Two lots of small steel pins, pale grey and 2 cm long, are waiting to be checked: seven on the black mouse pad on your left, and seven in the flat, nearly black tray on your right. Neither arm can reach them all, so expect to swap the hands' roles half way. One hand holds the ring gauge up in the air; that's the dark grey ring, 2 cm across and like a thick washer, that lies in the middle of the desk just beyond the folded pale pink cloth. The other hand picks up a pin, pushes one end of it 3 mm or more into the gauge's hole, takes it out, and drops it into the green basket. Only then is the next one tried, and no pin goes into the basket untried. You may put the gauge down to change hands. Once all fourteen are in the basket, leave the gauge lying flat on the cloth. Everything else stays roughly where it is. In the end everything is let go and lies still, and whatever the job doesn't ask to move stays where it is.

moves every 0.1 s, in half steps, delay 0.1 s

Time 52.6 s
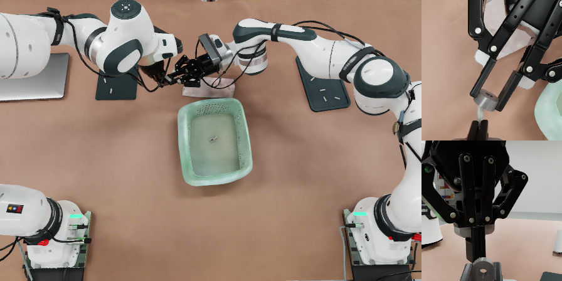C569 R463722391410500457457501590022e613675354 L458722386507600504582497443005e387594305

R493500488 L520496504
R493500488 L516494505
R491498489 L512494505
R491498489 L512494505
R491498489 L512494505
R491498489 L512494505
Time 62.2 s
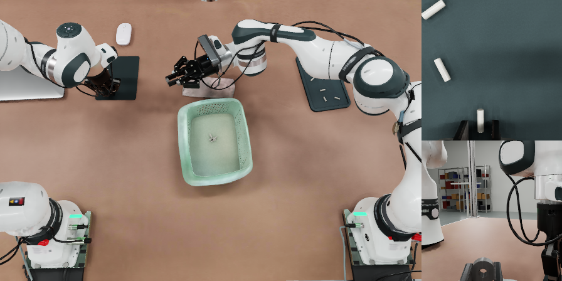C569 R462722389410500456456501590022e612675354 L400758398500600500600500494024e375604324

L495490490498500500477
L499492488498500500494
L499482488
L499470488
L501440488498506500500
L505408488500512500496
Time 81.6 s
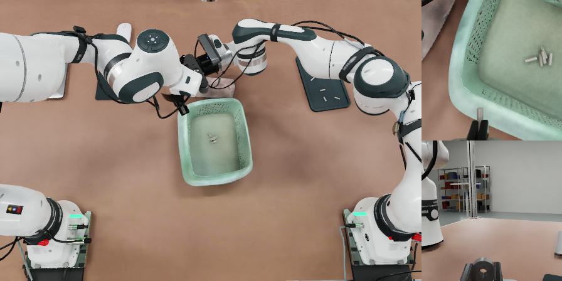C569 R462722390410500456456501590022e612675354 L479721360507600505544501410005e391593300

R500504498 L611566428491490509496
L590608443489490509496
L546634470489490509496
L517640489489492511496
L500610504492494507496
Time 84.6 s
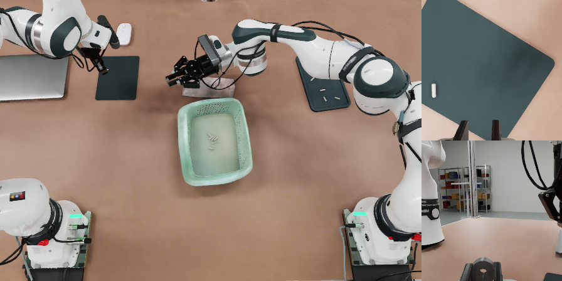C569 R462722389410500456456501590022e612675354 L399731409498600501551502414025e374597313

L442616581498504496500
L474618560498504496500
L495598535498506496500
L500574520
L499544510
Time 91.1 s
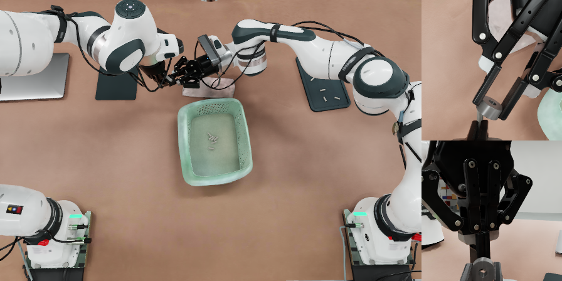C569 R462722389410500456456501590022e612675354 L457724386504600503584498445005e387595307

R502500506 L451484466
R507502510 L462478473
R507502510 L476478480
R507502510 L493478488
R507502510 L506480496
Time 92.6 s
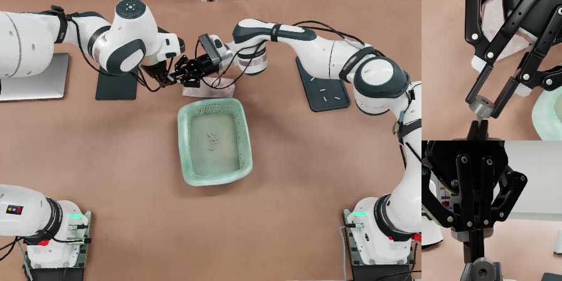C569 R463722390410500457457501590022e612675354 L459723386506600504583497445005e387595306

R495498492 L516490501
R498498494 L516490503
R498498494 L516490503
R498498496 L516492505
R498500496 L516492505
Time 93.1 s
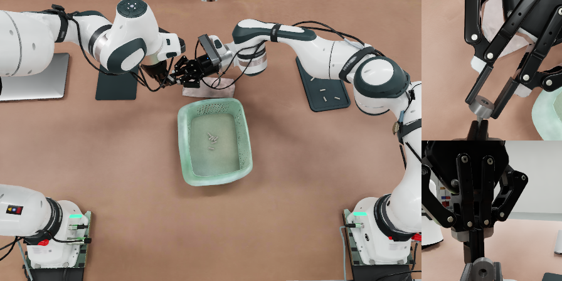C569 R462722390410500457457501590022e612675354 L459722386505600503583498445005e387595307

R498500496 L516492505
R498500496 L515494507502514498496
R498500496 L513496509502526498496
R498500496 L515496513504546498496
R498500496 L519494519504560498496
R498500496 L519494519504566498496
R498500496 L517494519502566498496
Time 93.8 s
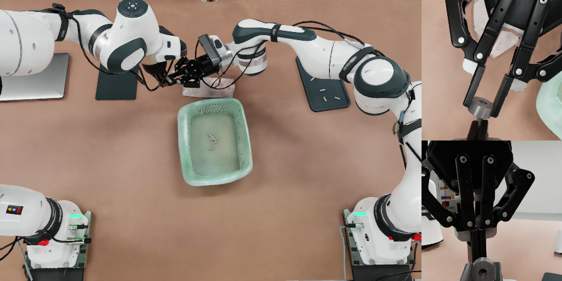C569 R462722390410500457457501590022e613675354 L459722387504600504570500429005e387595307

R496500494 L517494515502556496496
R496500494 L515494513502548496496
R496500494 L513496509502532496496
R498500496 L511496507500520496496
R498500496 L510496505500510496496
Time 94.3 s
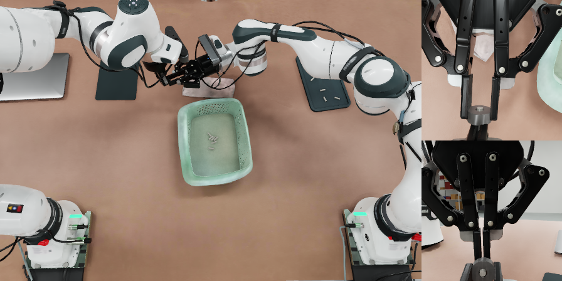C569 R462722390410500457457501590022e613675354 L460722388504600503547501412005e387596309

R498500496 L510496505500508496496
R498500496 L510496505500506496496
R498500496 L510496505500506496496
R498500496 L510496505500506496496
R498500496 L510496505500506496496
R498500496 L500498500500508494496
R498500496 L488498495499510492496
R498500498 L481498491499508492496
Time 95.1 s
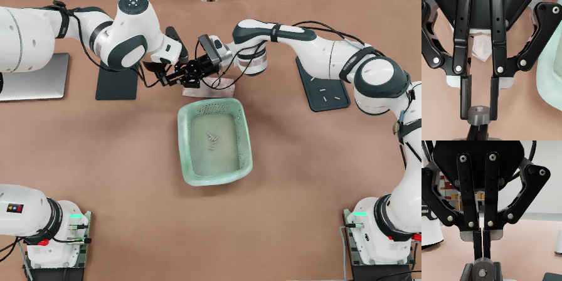C569 R462722390410500457457501590022e613675354 L460722388505600503545501411005e387596309

L477500488499506492496
Re488486497 L471500484502504494496
Re486484497 L464498481
L454498477
R502494502 L446494474
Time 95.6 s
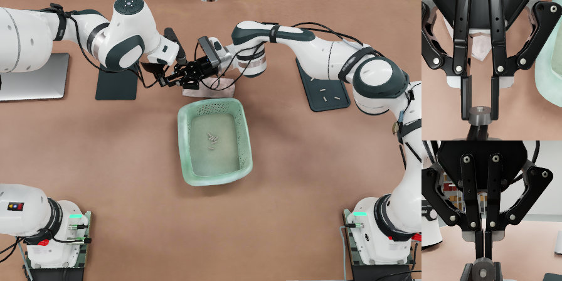C569 R462723389410499457457501590022e612675354 L459723388507600502542499409005e386596309

R504490506 L436492471
R507490508 L425492467
R507492508 L422496452
R504496506e490488497 L423498436
R500504506e490490497 L478496417
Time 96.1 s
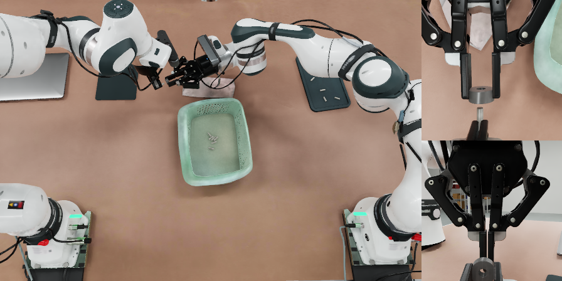C569 R462721389410500456456500590022e611672353 L454724385509600502542498409005e385594305

R498510506 L531492403
R496510502 L584486393502498504496
R496506500 L616486389502494504496
R498504502 L628488392502492506496
R498504504 L631490400501492508496
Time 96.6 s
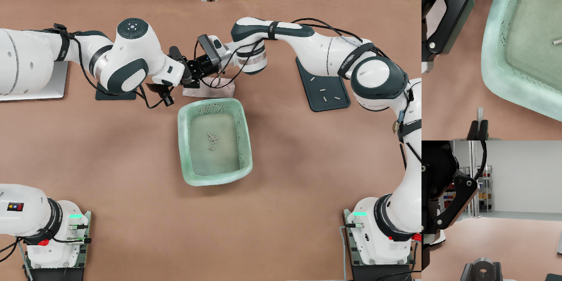C569 R462722389410500456456501590022e610671353 L467723368509600502543498410005e388593299

R498502504 L633502406497492510496
Re492494497 L636516412493492509496
Re490492497 L617564429491492509496
L594606443491492509496
R502498496 L552632470489492509496
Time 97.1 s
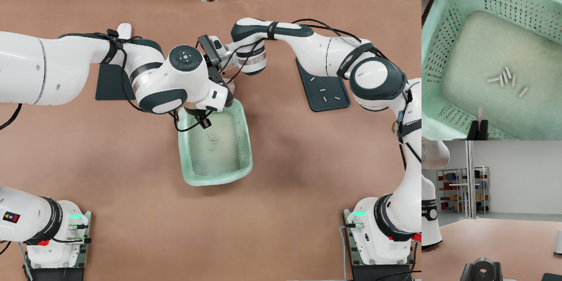C569 R462723390410500457457501590022e609671353 L494723350505600505547502412005e396596304

R502494498 L521640488489492509496
R504494498 L504610502492492507496
R504498500 L499576508496492504496
L499526508498496502538
R502502498 L498488506500498500538
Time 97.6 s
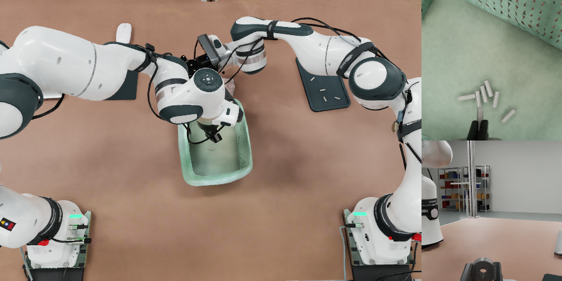C569 R462722390410500456456500590022e609670353 L498744347500600499552500414005e406608317

L496444504502500500537
L490416501502500500523
Re492492497 L462380497502502502510
Re492492497 L431354495
L373366497500508504500
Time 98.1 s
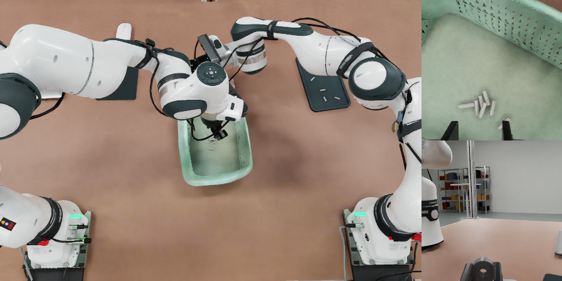C569 R462722389410500456456501590022e608669353 L502736348502600499553498415042e404606315

L323394499502512506500
R502500502509500489490 L283436498503514508500
R506504504514500477490 L261468496505514508500
R516510505523500456490 L265484494507514508500
R524512504528500440490 L275488495508516505500
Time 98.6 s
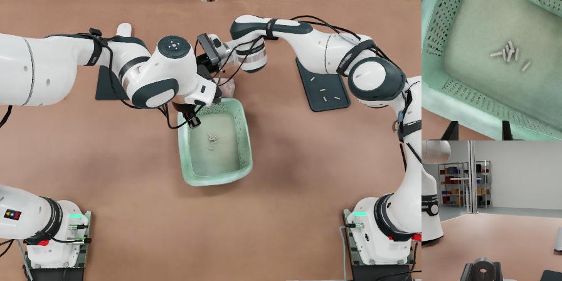C569 R462722390410505456456500590022e607665352 L479720350502600496546496411042e392593297

R540516503534498423490 L303490497510514503500
R552520504540498413490 L329488499510514501500
R567526511545500406490 L369490498508510501500
R577530516547502404490 L401492493506510502500
R590534521543518403490 L435496491506506500500
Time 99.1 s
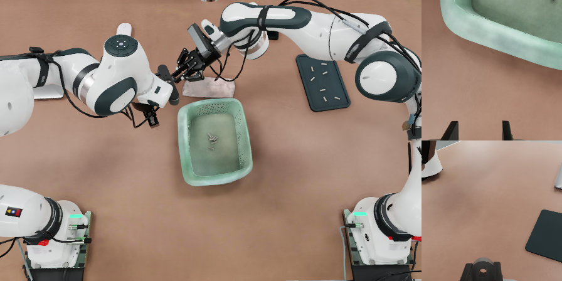C569 R469724393424552461455500589022e602643345 L451719352500600498538498408042e386588276

R596536527541536403490 L455498489
R602540526533558405490 L465500489
R604540524527572408490 L469500488
R598536523516586417490 L469500488
R590534521508594425490 L471500490
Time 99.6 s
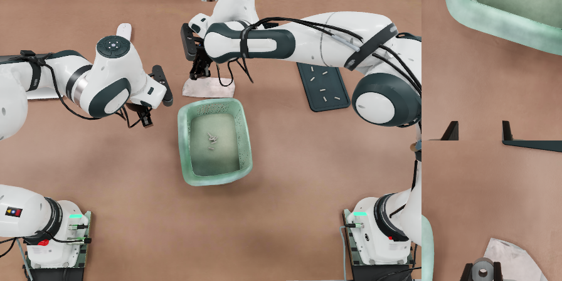C569 R486728399463593491484503599022e592625328 L448718351500600499536499407042e385588273

R578534520500598444490 L471498492
R566532523497600458490 L476496496
R550540524498598474490 L486494497
R540552525499592484490 L494494500
R523586518501578488490
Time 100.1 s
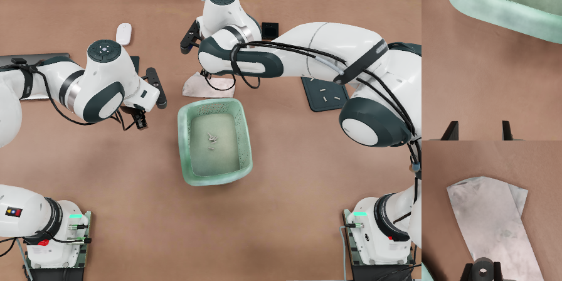C569 R500730401490600502547503588022e585624320 L444718350500600501536501407042e384588269

R513614509501568492490 L506500500
R500626502502544494490 L506504500
R490626499504524498490 L506504500
R486602497502510498490 L506504500
R484580497 L506504500
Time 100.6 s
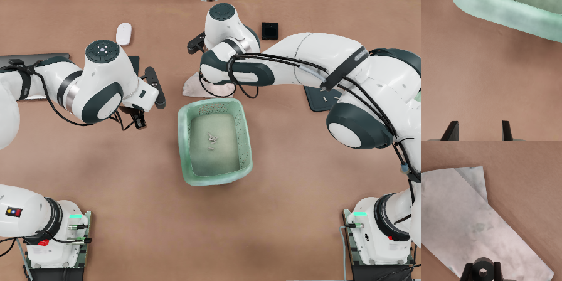C569 R504745403495600504575501567022e582629321 L444718350500600502536501407042e384588267

R484556497 L506504500
R480540500 L506504500
R478536500 L506504500
R478536500 L506504500
R480540500 L506504500
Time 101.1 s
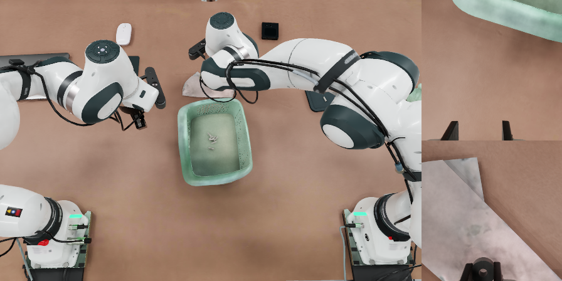C569 R505751403496600503575501566022e580632322 L444718350500600502536501407042e384588267

R480542500 L506504500
R478544500 L504502502
R478542500 L504500502
R478542500
R478542500
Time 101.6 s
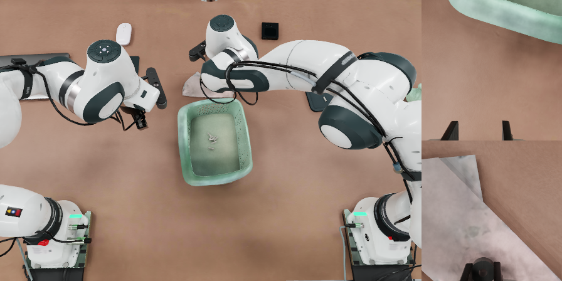C569 R505754403496600503575501566022e580634322 L445718350500600500536500407042e384588268

R478538500
R478534500
R478530500
R478526500
R480524498
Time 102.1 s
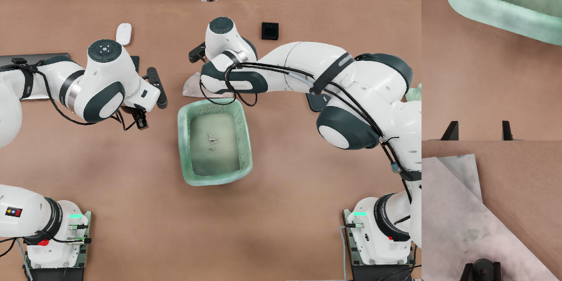C569 R504756403496600504576500566022e579635323 L445718350500600500536500407042e384588269

R486524497
R492524497
R496524494
R498522494
R498522494
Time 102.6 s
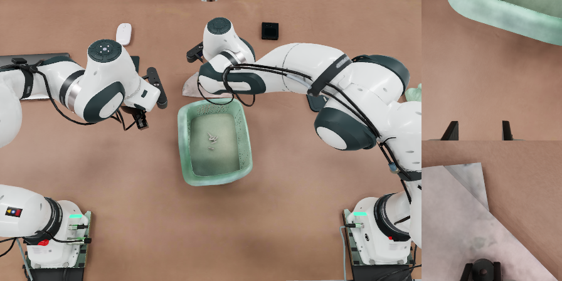C569 R502756403495600505576500565022e578636323 L445718350500600500536500407042e384588269

R498522494
R498522494
R498522494
R498522494
R500522494
R500512494
R500500494
R500498494500498500521
R500496494500498498521
R500494494500498498521
R500492494500498498513
R502482496
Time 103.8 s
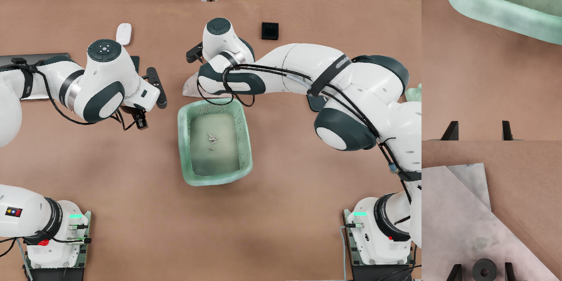C569 R502756403495600505575501566042e578636322 L445718350500600500536500407042e384588269

R504470498
R506438498
R510406495
R536366493498510496500
R562336491498520496500
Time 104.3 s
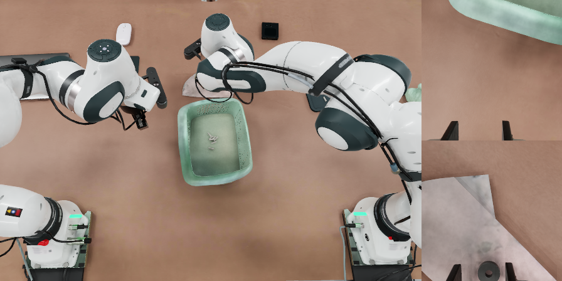C569 R500750404494600505576501566042e579634322 L445718350500600500536500407042e384588269

R616354489498538494487 L507500508500496502500
R665386482496552494487 L515500515500490502500
R705434475494566494488 L539502537500486502500
R722468467492574495500 L560506556500482500500
R722486465492584497500 L596516583496478498500
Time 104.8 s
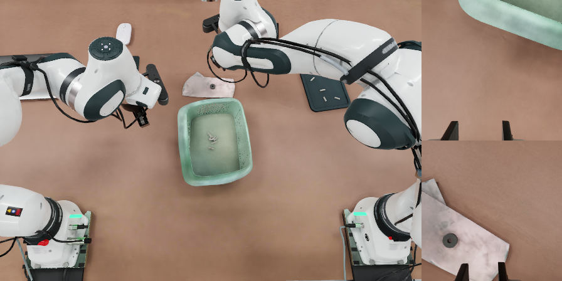C569 R519728409497600507591500541030e588618317 L446717353499600503541503409042e385588271

R716492464492590501500 L626526603492476497500
R708490462494594502500 L651536621490472495500
R702488463494596504500 L666542630487470493500
R698486463494598504500 L672556633485470491500
R694486461494598506500 L674564629485470493500
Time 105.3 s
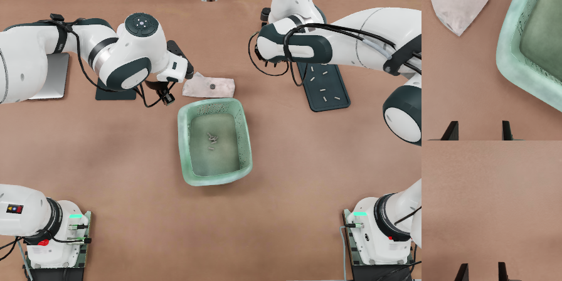C569 R558728410503600505598498482030e601606312 L464715372497600506557507418042e389592295

R688486464494594506500 L665590620488470495500
R682486464495590508500 L657610611490470497500
R658488466495582508500 L633620590492474497500
R636490468497576510500 L614622574494476498500
R592492467497564510500 L584600552494480498500
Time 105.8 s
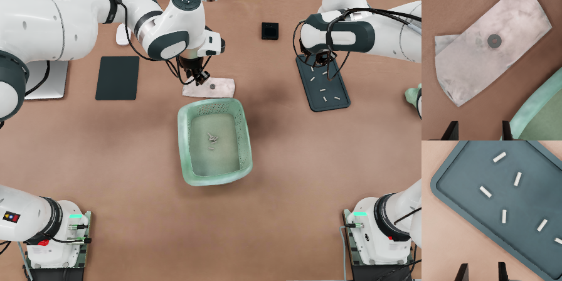C569 R593726410504600501571498430030e611599309 L487726393499600502572502430042e399609324

R560494467499556508500 L565578537496482500500
R526496468499536508500 L544552521498490500500
R508498469498518506500 L531534510
R498498472498508506500 L522528502
R498496472498502506500 L518526499
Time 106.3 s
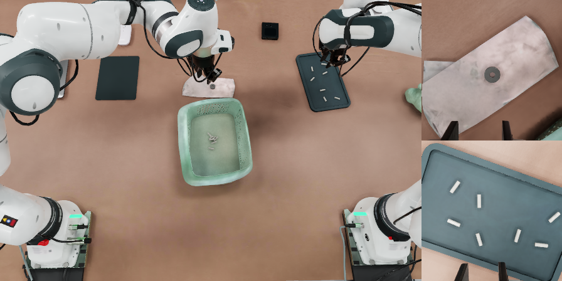C569 R604726410502600501549499413030e616597309 L494734399500600500578500437042e406621332

R498496474 L518530495
R498496474 L518530495
R498496476 L514524497
R497494480 L510516501
R497496488 L504504506
